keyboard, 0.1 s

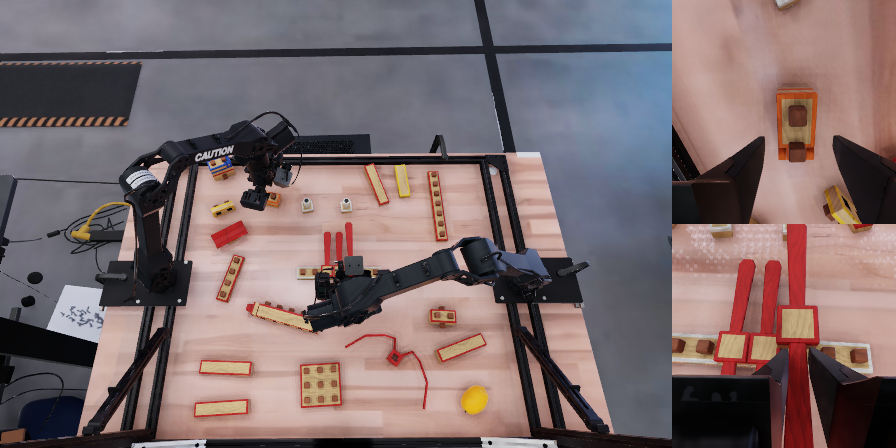R 39 948 302, -3 76 65, 100 0 5, 13. L -195 964 545, 0 100 0, -24 0 -97, 49. Camera 1024, 0 91 42, 100 0 0

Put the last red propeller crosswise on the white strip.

R> d1 f1 x13
